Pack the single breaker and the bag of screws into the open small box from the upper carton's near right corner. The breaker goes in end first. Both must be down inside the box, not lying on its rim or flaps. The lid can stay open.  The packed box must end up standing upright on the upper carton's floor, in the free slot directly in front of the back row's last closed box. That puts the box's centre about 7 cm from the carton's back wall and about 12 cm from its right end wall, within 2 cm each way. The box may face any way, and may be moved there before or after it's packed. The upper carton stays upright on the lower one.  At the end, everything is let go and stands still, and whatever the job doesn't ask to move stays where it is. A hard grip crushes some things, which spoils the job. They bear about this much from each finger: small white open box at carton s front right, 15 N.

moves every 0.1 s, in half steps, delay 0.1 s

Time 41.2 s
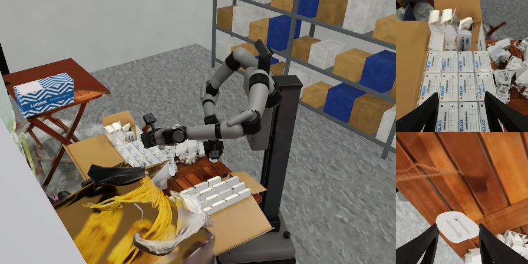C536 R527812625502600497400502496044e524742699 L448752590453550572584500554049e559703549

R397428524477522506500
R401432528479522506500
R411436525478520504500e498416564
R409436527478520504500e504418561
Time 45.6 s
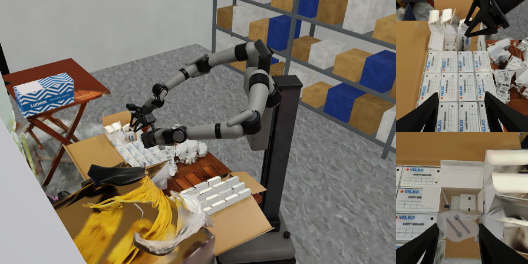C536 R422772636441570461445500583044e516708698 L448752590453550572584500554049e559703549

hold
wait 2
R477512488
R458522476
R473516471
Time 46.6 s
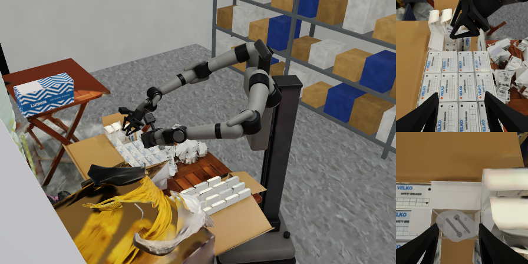C536 R412777632440570462446499584044e514710681 L448752590453550572584500554049e559703549

R500518480
R501524490
R502528500
R504526498
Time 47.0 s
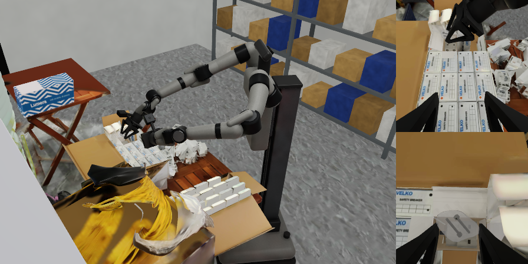C536 R411779629440570461445500584044e514710674 L448752590453550572584500554049e559703549

R502516496
R504514496
R504516500
R504518502
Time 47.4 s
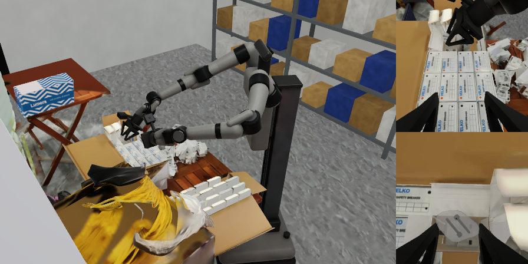C536 R411781629440570461445500584044e514711673 L448752590453550572584500554049e559703549

R506518503
R504514500
R502510502500502500514
R502506502502502500512
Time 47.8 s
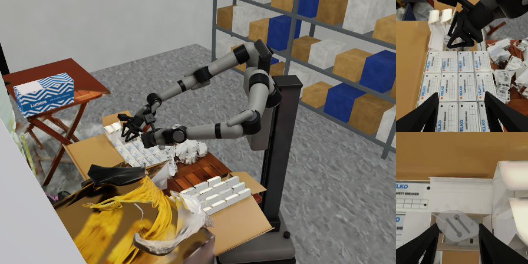C536 R411783629440570461445500584049e514712673 L448752590453550572584500554049e559703549

R502506500502500498507
hold
R504506500
R506508501
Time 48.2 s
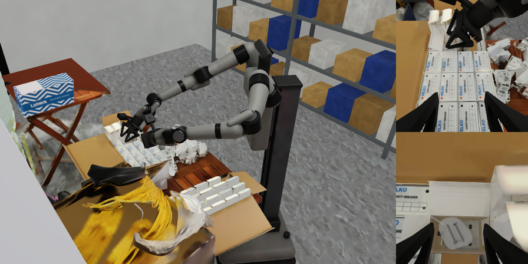C536 R412783628440570461445499584055e514712673 L448752590453550572584500554049e559703549

hold
hold
R500502504
hold
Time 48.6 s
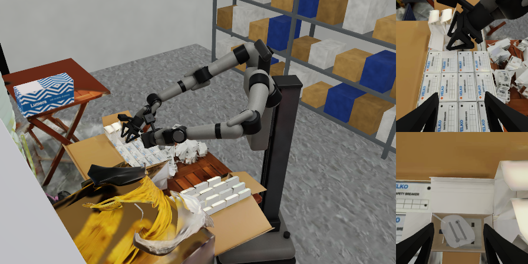C536 R412783629440570461445500584055e514712674 L448752590453550572584500554049e559703549

R507476509
R513450513
R525426529
R538418542499502506500
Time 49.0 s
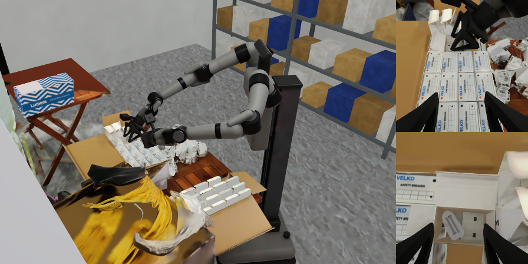C536 R417778628442571460444501583055e515708682 L448752590453550572584500554049e559703549

R554432564
R557436576502506502500
R531456551
R502472522
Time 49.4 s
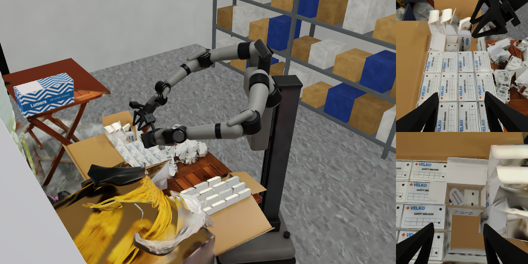C536 R428767639441571461445500583055e518700701 L448752590453550572584500554049e559703549

R496492504
R498496498
R498496498
hold
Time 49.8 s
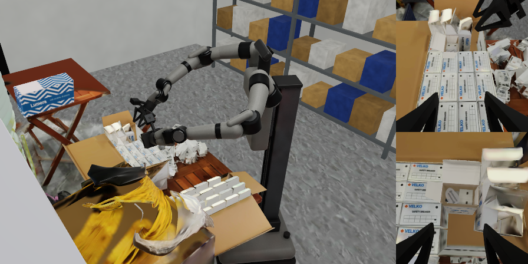C536 R427766639441571461445500584055e519699703 L448752590453550572584500554049e559703549

hold
hold
hold
hold
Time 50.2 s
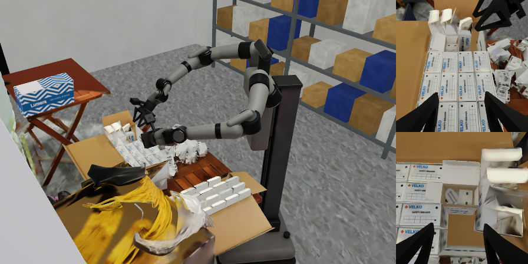C536 R427766639440570461445500584055e519699703 L448752590453550572584500554049e559703549

hold
hold
hold
hold
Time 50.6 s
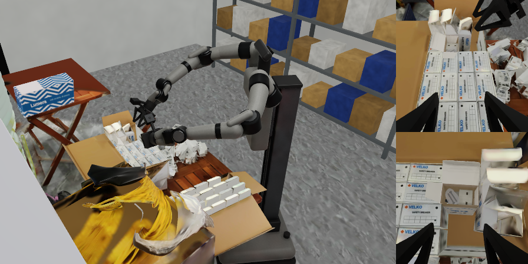C536 R427766639440570461446500584055e519699703 L448752590453550572584500554049e559703549

hold
hold
hold
hold
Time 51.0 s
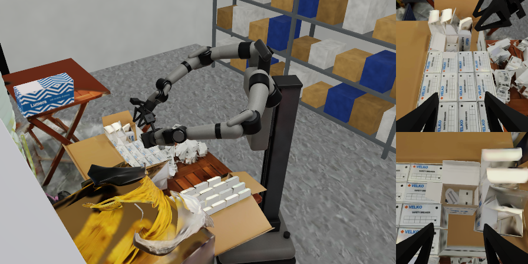C536 R427766639440570461446500584055e519699703 L448752590453550572584500554049e559703549

done
